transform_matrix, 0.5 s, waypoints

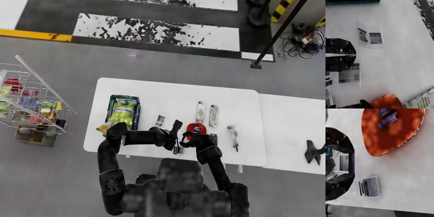R 376 -71 69, 20 58 -79, -94 33 0, 48. L 415 41 78, 47 8 -88, -32 -91 -25, 2. Camera 36 59 1457, 37 2 -93, 8 -100 1
right matrix: -0.265 -0.943 0.199 0.376 -0.745 0.332 0.578 -0.071 -0.612 0.005 -0.791 0.069; gripper: 0.048
left matrix: 0.820 -0.323 0.473 0.415 -0.404 -0.912 0.077 0.041 0.406 -0.254 -0.878 0.078; gripper: 0.002

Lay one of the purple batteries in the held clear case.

right matrix: -0.262 -0.944 0.201 0.386 -0.746 0.331 0.578 -0.044 -0.612 0.002 -0.791 0.072; gripper: 0.044
left matrix: 0.819 -0.323 0.473 0.414 -0.404 -0.912 0.077 0.041 0.407 -0.254 -0.878 0.078; gripper: 0.000
